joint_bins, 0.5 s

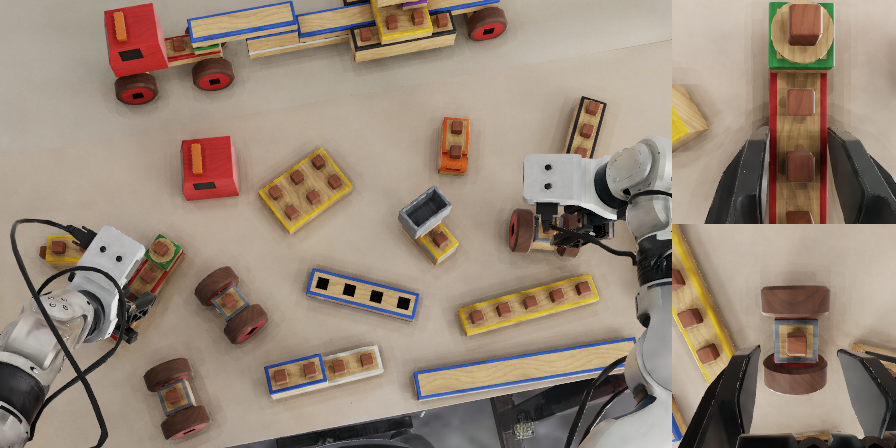R joints -77 -64 71 51 24 -2 81, 333 -258 73, 4 26 -97, 98 -18 -1, 46. L joints -79 81 -96 3 -79 27 -18, 313 221 18, 40 -31 -86, -61 -79 0, 31. Camera 70 17 929, 31 -3 -95, -10 -100 0

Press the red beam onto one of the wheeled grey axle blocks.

128 128 128 128 128 128 128 149 105 142 132 117 126 153 118 0
